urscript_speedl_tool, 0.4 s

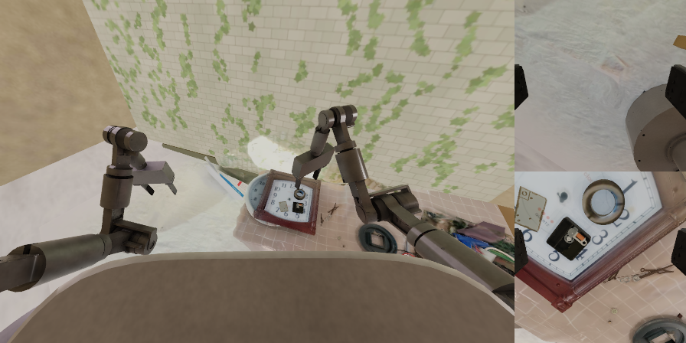R 205 629 473, 0 100 -1, 86 1 51, 94. L -426 630 430, 1 100 4, 100 -1 1, 94. Base. Camera 815, -2 76 65, 100 2 0

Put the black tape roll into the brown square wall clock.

halt
